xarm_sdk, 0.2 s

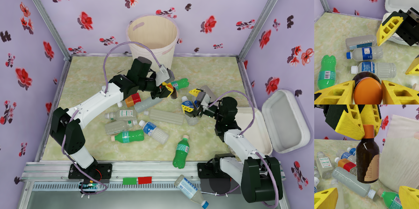R 273 -152 214, 53 85 -6, 83 -50 27, 66. L 308 -66 259, 20 -84 -51, -97 -23 0, 27. Camera -165 0 946, 49 -1 -87, -1 -100 1
right.set_servo_cartesian([273.2, -151.9, 213.5, 103.0, -73.9, 135.5])
right.set_gripper_position(603)
left.set_servo_cartesian([307.6, -66.2, 259.2, -179.8, -59.6, -76.9])
left.set_gripper_position(246)

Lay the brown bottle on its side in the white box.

right.set_servo_cartesian([296.9, -126.1, 210.7, 103.2, -74.6, 133.3])
right.set_gripper_position(600)
left.set_servo_cartesian([307.6, -66.4, 259.4, -179.8, -59.6, -77.0])
left.set_gripper_position(0)
